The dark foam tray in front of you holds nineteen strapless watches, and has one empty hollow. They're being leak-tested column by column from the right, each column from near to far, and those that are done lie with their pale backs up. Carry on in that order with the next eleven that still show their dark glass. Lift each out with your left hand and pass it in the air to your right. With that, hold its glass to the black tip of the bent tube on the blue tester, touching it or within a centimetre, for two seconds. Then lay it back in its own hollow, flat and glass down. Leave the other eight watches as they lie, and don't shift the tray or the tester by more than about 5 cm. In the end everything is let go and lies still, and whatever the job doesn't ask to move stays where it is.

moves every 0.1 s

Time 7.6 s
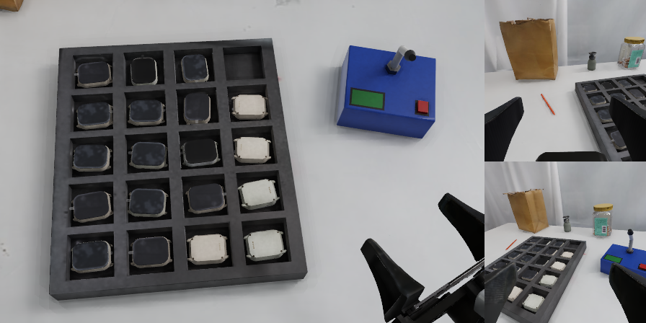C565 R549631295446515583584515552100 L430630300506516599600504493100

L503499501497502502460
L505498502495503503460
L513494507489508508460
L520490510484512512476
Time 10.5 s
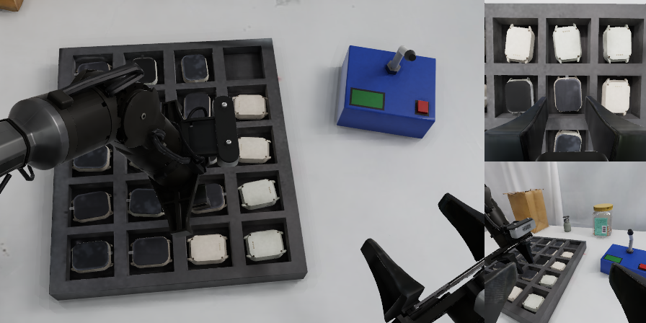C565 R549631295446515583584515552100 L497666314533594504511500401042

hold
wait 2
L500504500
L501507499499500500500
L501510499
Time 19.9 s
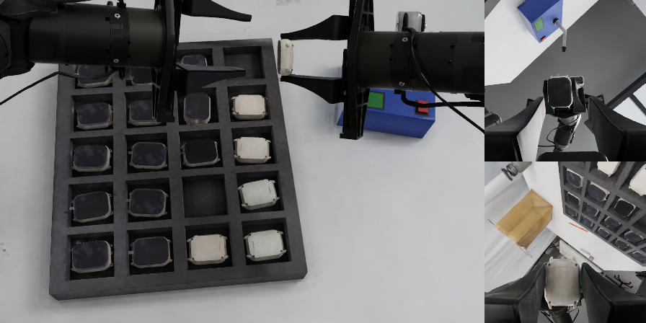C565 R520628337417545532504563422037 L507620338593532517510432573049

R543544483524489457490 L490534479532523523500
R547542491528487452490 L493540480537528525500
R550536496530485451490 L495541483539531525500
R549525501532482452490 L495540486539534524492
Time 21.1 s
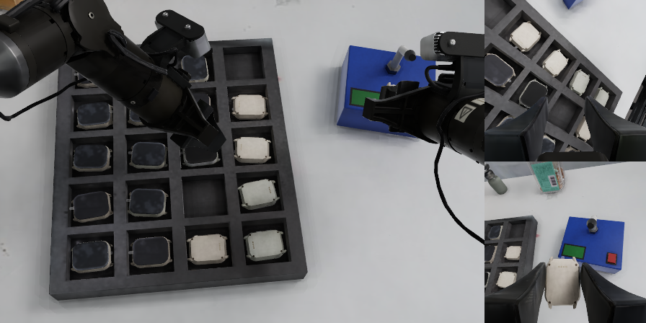C565 R556640337478571567597520511037 L499652327553585496556462426042

R503492505507496493490 L489531513531544519500
R502494504504498496490 L490532514528542518500
R501494504503499497490 L492533514525540516500
R501494504503499498490 L495531511516527511500
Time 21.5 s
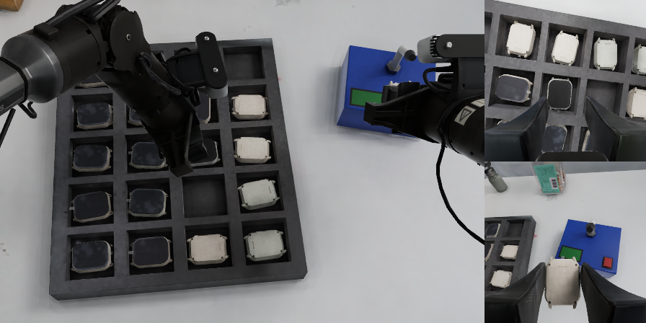C565 R556640337479570568598515514037 L495662329536593500519493402042

R501494504503500499490 L498529508509514506500
R501494504503500499490 L500520505504505502500
R501495504 L500513502502502501500
R500497503 L499509500
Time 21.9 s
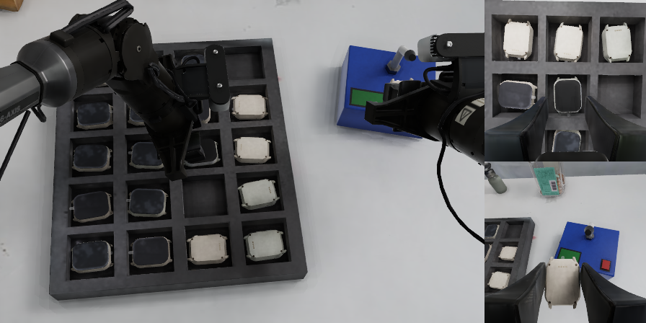C565 R557639337480569569598514514037 L495666331534594503512499401042

R500497502 L500508499
R500498501 L500508499
L500508499
L499506499
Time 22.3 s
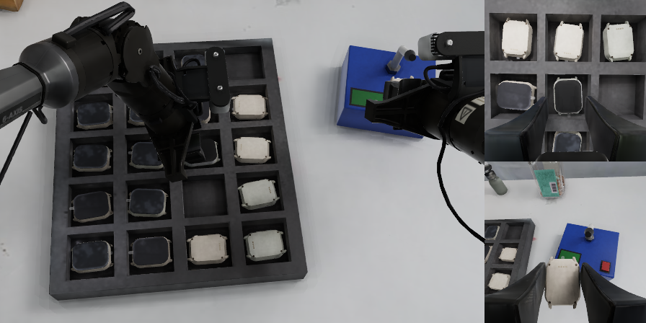C565 R557639338480569570598514514037 L495668331533594503511499401042

L500504499
hold
hold
hold
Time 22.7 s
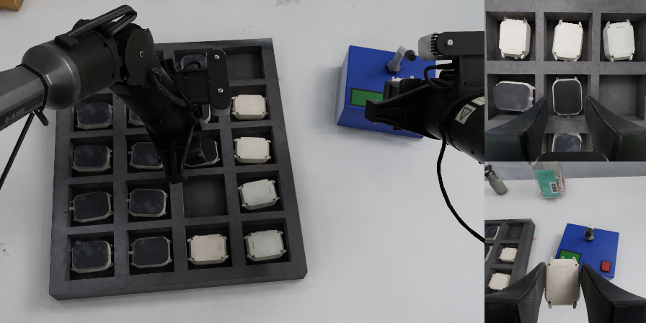C565 R557639338480569570598514514037 L495668331533594503511499401042

hold
R500495508505499499490
R501491515511499498490
R502471526523501498490
R502456532530503501490
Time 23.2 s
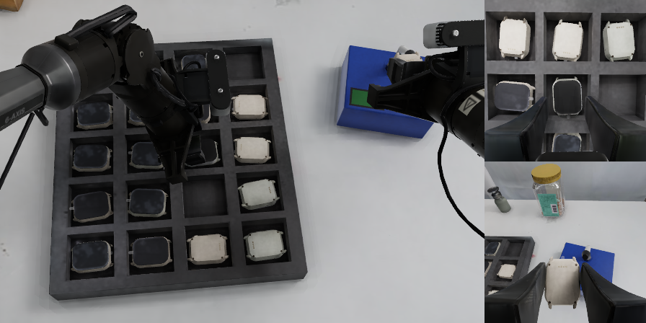C565 R557631344481555581598510516037 L495668331533594503511499401042

R505462526532501492490
R508473519532498483490
R511511509520496472490
R511542502509496467490
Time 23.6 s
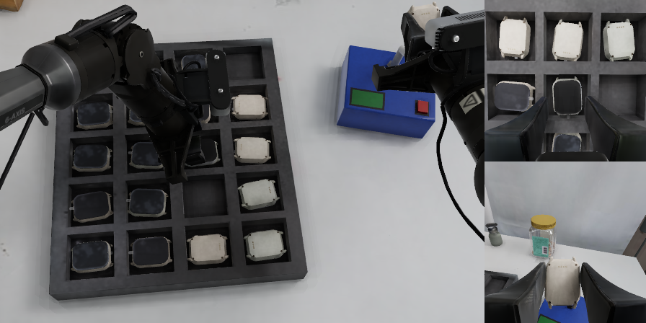C565 R559622351486528595597487519037 L495668331533594503511499401042

R509552502501497472490
R507547504498497479490
R505532507498499489490
R504523508498499494490
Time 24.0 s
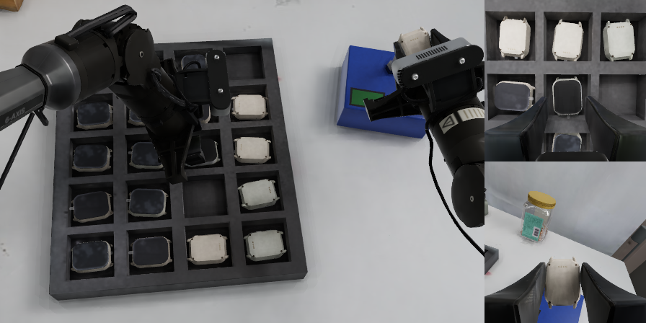C565 R561634352489530595592467521037 L495668331533594503511499401042

R504516505498500497490
R503511502
R503508501
R503507500
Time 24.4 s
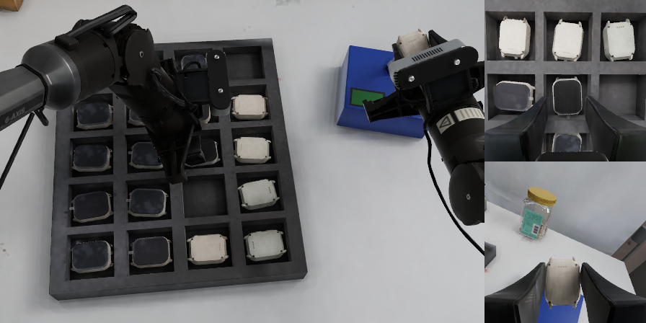C565 R561636353489530595591465522037 L495668331533594503511499401042

R503507500
R503507500
R502506500
R501505499
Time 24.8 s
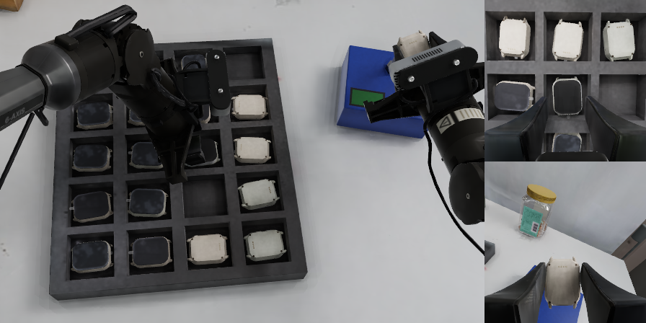C565 R562637353489531594591465522037 L495668331533594503511499401042

R501503499
hold
hold
hold
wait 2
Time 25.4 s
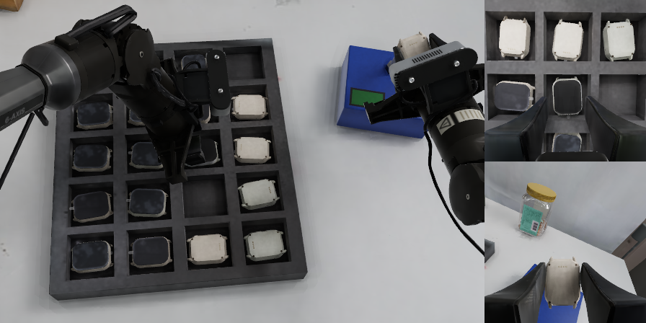C565 R562638353489532594591465522037 L495668331533594503511499401042

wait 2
L500502499
L500503498
L500505499
L501505500
L501505501
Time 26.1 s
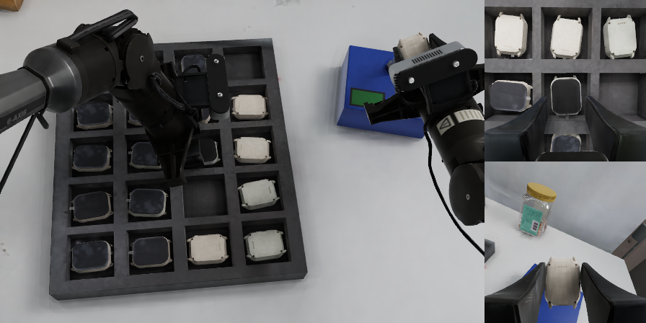C565 R562638353489532594591465522037 L495670331533595502511499401042

L501504500
L501504500
L502505500
L502505500
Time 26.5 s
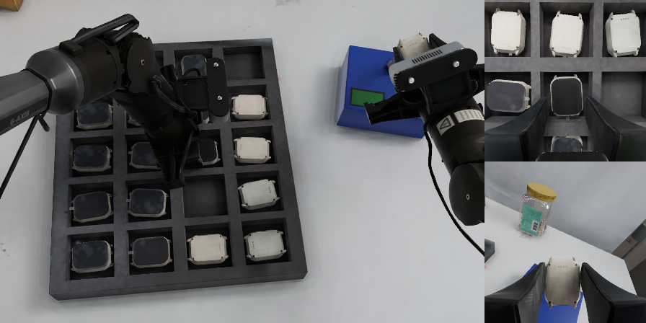C565 R562638353489532594591465522037 L494672331532595503510499401042

L502505500
L502505500
L502504500
L502502500
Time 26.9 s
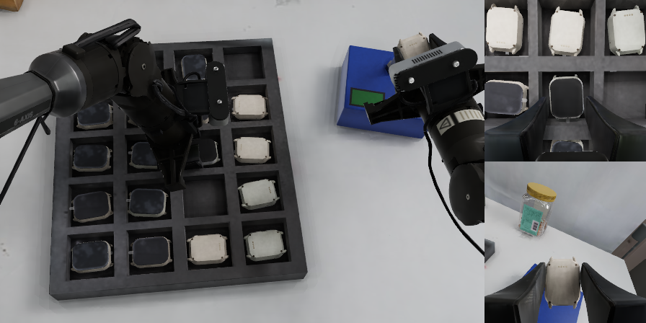C565 R562638353489532594591465522037 L494673331532595503510499401042

L502501500
L502500500
L502500500
hold
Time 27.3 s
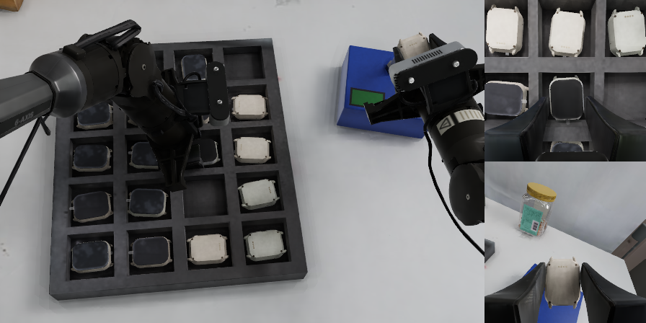C565 R562638353489532594591465522037 L495673331533594503511499401042

hold
hold
hold
hold
L500500500501500500487
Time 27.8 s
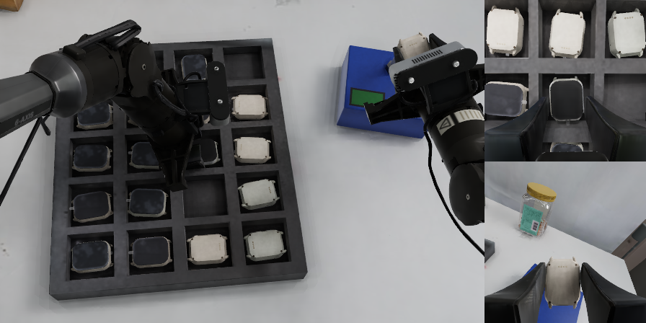C565 R562638353489532594591465522037 L495673331533594503511499401040

L500500500501500500487
L500500500500500500491
L500500500500500500491
L500500500501500500492
L500492500
L500485500
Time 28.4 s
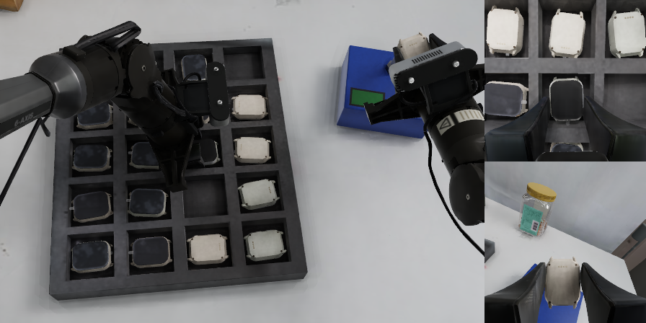C565 R562638353489532594591465522037 L495673331533594503511500401038

L500472500
L500459501
R499496496 L503457503497492497490
R498492492 L505460505493483493490
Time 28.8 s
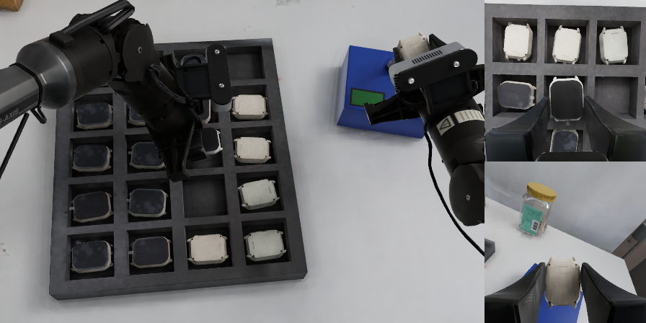C565 R562638353489532594591465522037 L496664331534594503515498401038

R486487486498497505490 L507468508487471488490
R474484481494495510490 L509473512482462484490
R452493479486491517490 L510475516478456482490
R435502481480488523490 L511475518477455481490
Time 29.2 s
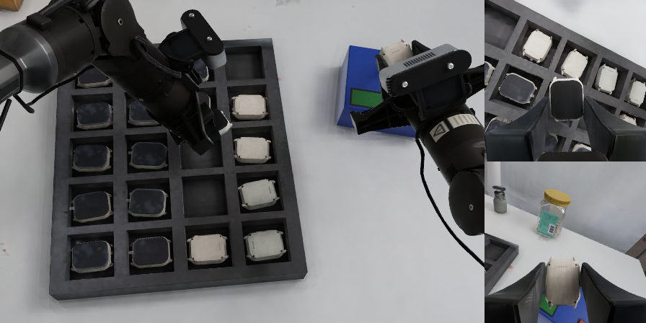C565 R552635347479538590592476531037 L499657334548588502551474418038

R426509480475487519490 L510475521475455480490
R424513478473486513490 L509476523474456480490
R425519471473482501490 L507475526473457479490
R428525465472481495490 L505475527473457479490
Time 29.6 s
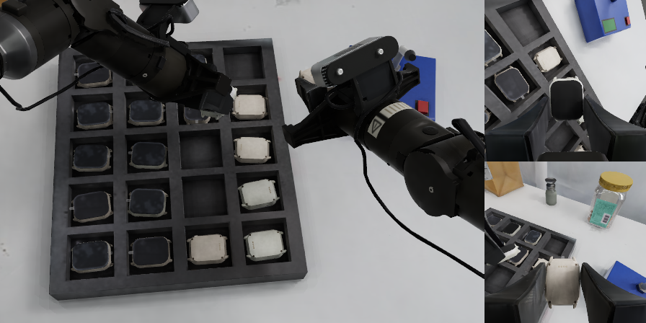C565 R527640340459558571586497551037 L502651340563577505573443462038

R433529458470485493490 L503474528474461480490
R437530453468490492490 L502474528476464480490
R451530455469504491490 L500479523482474485490
R462528458470516489490 L499482519488481489490
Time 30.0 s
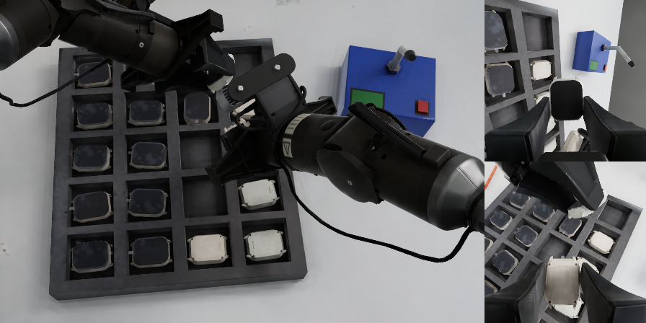C565 R506650325460581544582510557037 L503646347573567513567426506038

R474524469479529489490 L499487513494490493490
R482520478487535488490 L499490509498495496490
R488520489497537491490 L499492507500498498490
R491520497504535493490 L499493506
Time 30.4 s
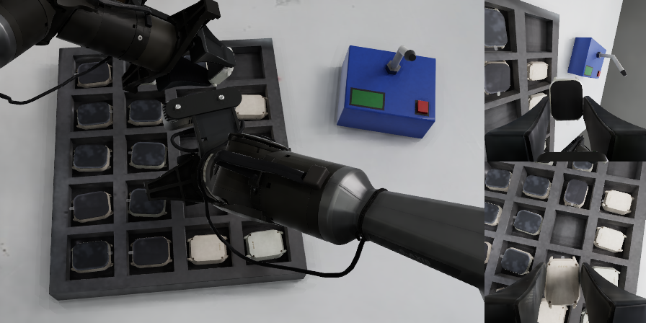C565 R498658318484590541597505525037 L503645348575565514564424514038

R497520501505524496490 L499493506
R501519502504513498490 L498493506
R503511501502505498490 L499494505
R503505500 L499496503
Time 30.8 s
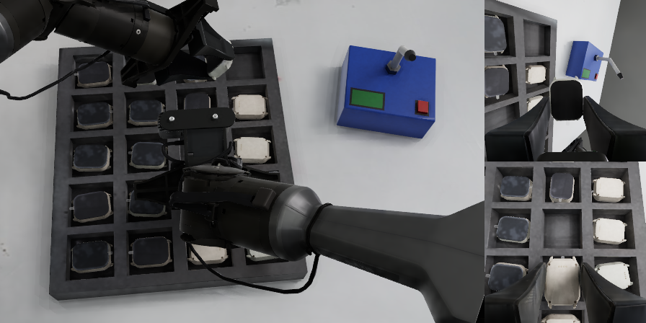C565 R498664318493588546600503509037 L502643350575564516563424513038

R501501498 L500498501
R501500498
R501499498
R501499498
R501499499
R502499499
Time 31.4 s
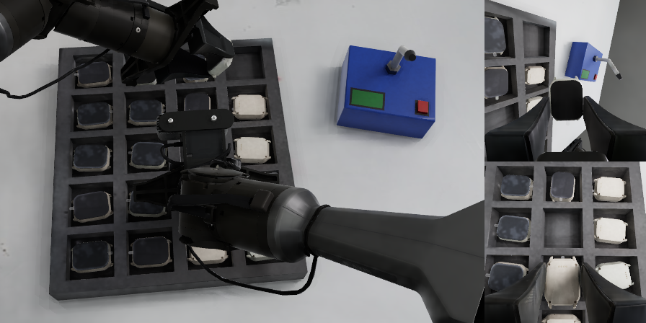C565 R498664318493588547600502510037 L502643350575564516563423514038

R501500500
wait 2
R500504500501500500490
R499508500503500500490
R499513499
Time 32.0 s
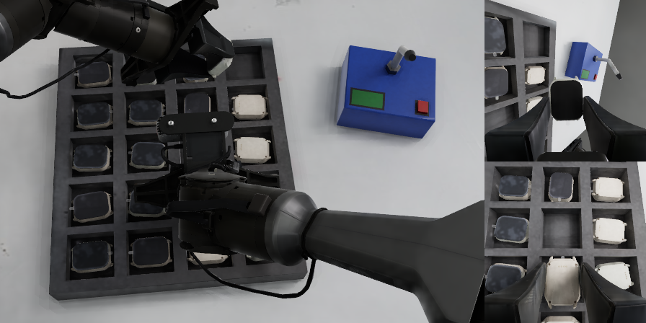C565 R498666318495587548600501509037 L502643350575564516563423514038

R499516499
R497516500
R497514500
R497512499
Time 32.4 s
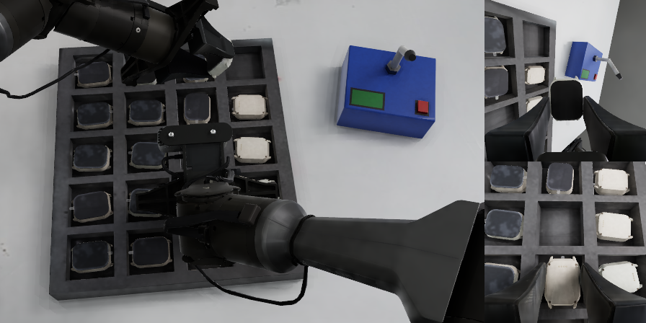C565 R498670318495587549600500509037 L502643350575564516563423514038

R497511499
R497509499
R498507499
R498505499
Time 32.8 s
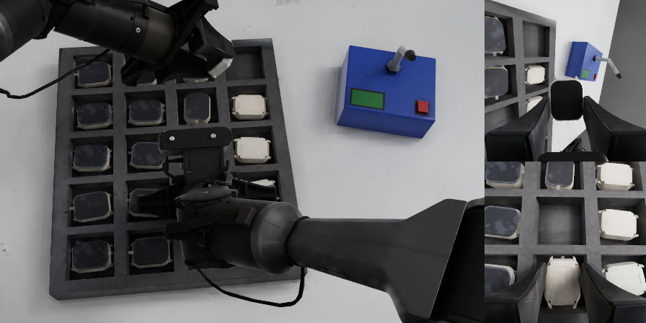C565 R498672318495587550600501509037 L502643350575564516563423514038

R498503499
R498503499499499501514
R498502499499499501505
R498502499
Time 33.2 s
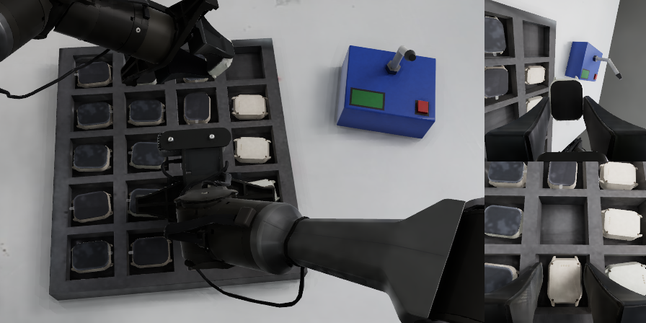C565 R497673318494587549600501509043 L502643350575564516563423514038

R499502499
R500502499
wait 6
R500493500
R500486500
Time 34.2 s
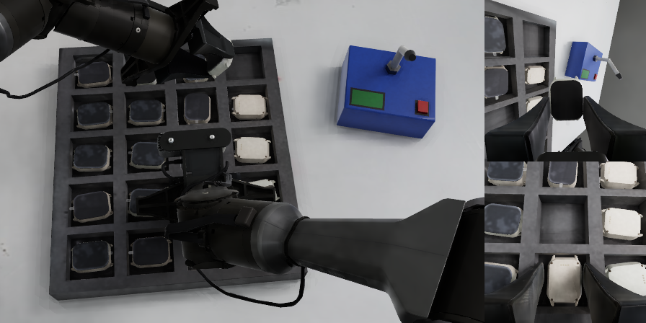C565 R498673318494587549599501510042 L502643350575564516563423514038

R500472500
R499457501
R514456504496508502500
R530464504489514502500
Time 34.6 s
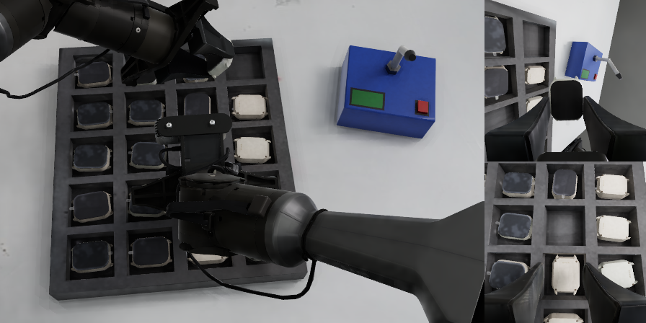C565 R499664318494589546600503508042 L502643350575564516563423514038

R547479499478523505511
R555489493471529508511
R547490487467531516506
R538489482466530521500
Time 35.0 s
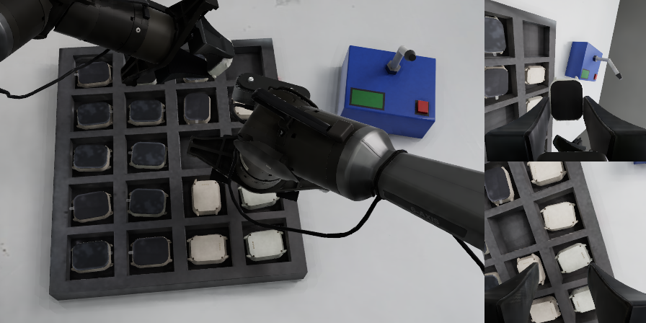C565 R515661317493598518595512472052 L502643350575564516563423514038

R523481482468528527500
R512473484471526532500
R501462494477525537500 L503497498497498497490
R496454503482525541500 L505493495494495494490
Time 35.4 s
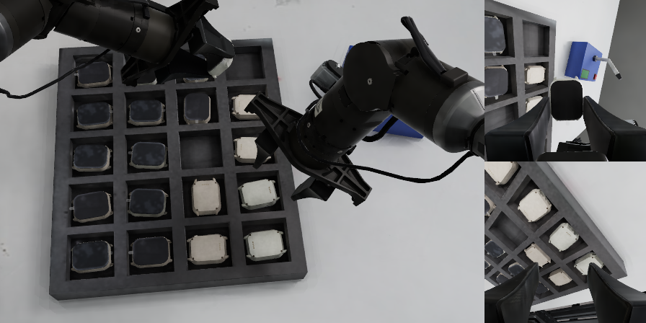C565 R520654314460592496572528437052 L503643350575564516562423515038

R495444515490524543500 L512483488485490487490
R496437524495524543500 L518474482477485481490
R501432533502524542500 L522464477469481475490
R507430539506524541500 L523458475465479472490
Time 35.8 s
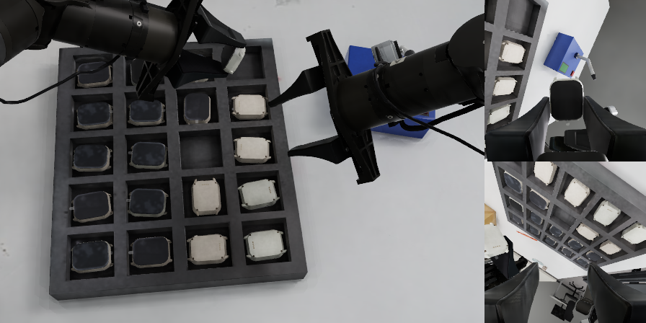C565 R520637325424564511530549418052 L507635347584551517540420544038

R506438539509521535500 L521458476465481472490
R504445538510519530500 L518460478466484473490
R493465525507511519500 L512470484474489480490
R486482516505505510500 L508479488481492485490
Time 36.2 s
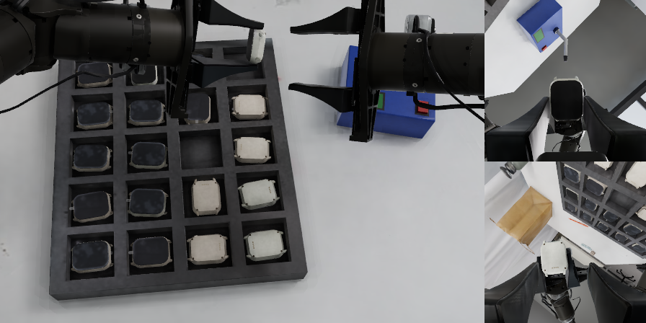C565 R520624337414539532497559419052 L512623342592533520508433574038

R488491507503501504500 L505489491489496492490
R491495502 L503495493494499496490
R495493500 L502498494498500498490
R496492500 L502498494
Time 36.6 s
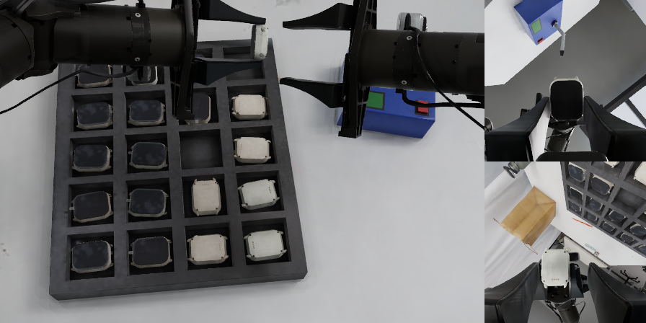C565 R518624338414538533495559419052 L512622341593530521503437578037

R496492499 L502499495
R496492499 L502499495
R497493500 L502499496
R498494499 L501499497
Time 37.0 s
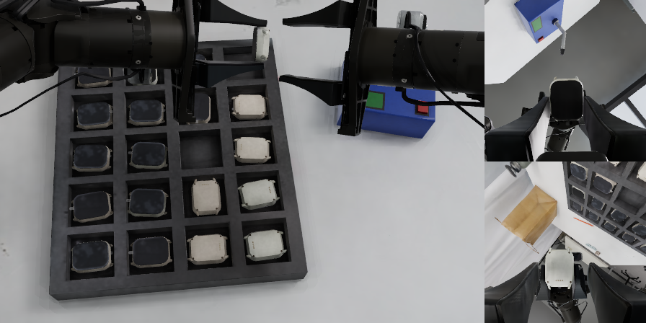C565 R518623339414537534495560420052 L513621340593530520503438578037

R498496499 L500499498
R498497498
R498498498
R499499498
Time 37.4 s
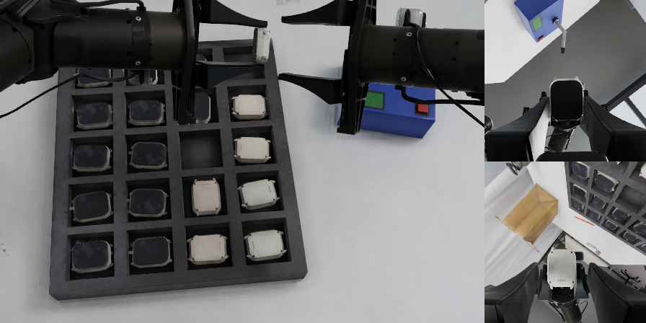C565 R518623338413537533495560420052 L513621340593529520503438578037

hold
hold
hold
hold
R492503504
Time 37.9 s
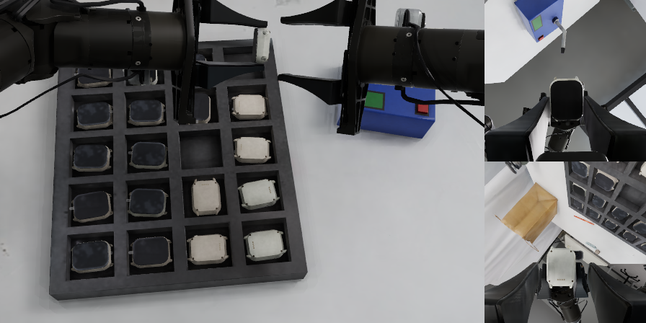C565 R517623338413537533495560420052 L513621340593529520503438578037

R484507509
R483509510
R488510511
R494507509
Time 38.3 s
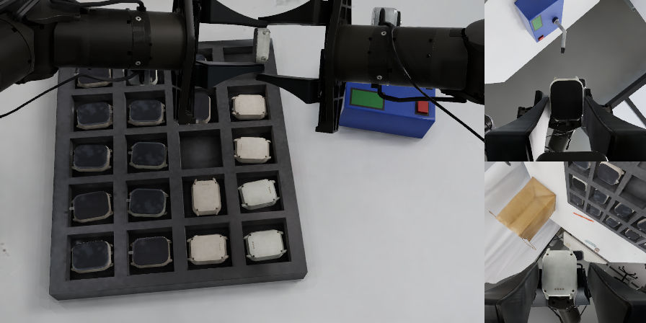C565 R511624339412536531496560420052 L513621340593529520503438578037

R498505507
R501504506
R502504505
R502505505
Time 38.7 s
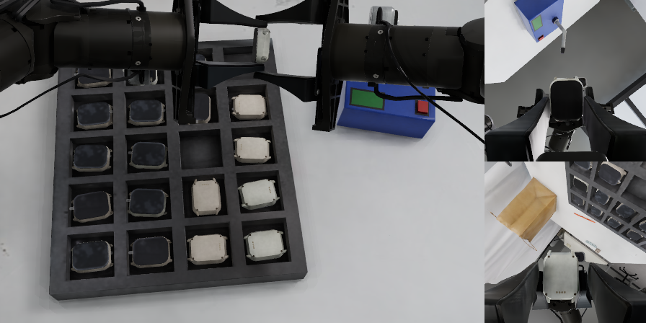C565 R511624340412536531496560420052 L513621340593529520503438578037

R502505505
R501504504500501499495
R501502503500500499495
hold
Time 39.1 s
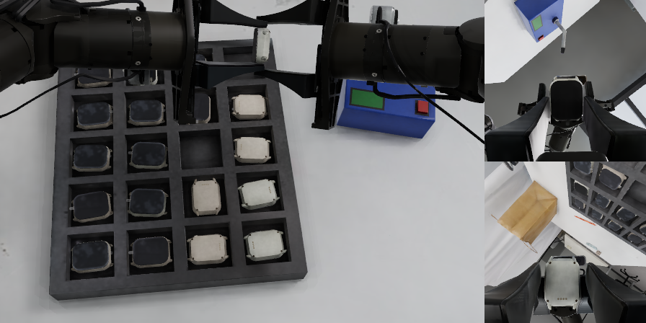C565 R511625341413536532496560420048 L513621340593529520503438578037

hold
hold
hold
R500501499500500500480
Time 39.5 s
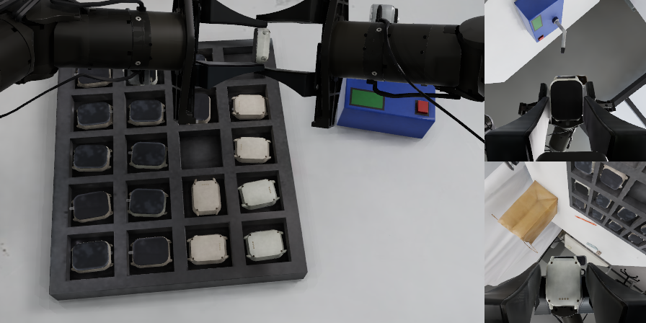C565 R511625341413536532496560420043 L513621340593529520503438578037

R500501499500500500480
R500501499500500499490
R500501499500500500492
R500500500500500500492
R501500500500500500492
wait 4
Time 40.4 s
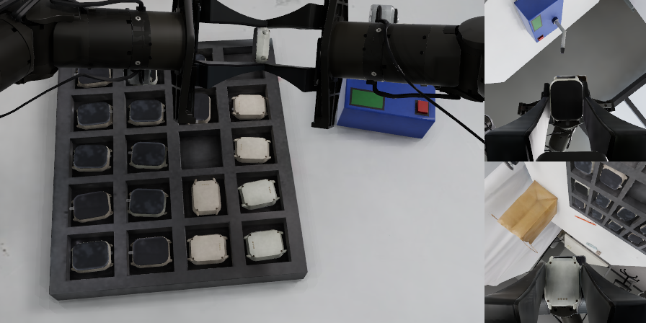C565 R511625341413536532496560420037 L513621340593529520503438578037

L500500500499500500514
L500500500500500500513
R507498497 L493498499500500500508
R513495494 L487497498
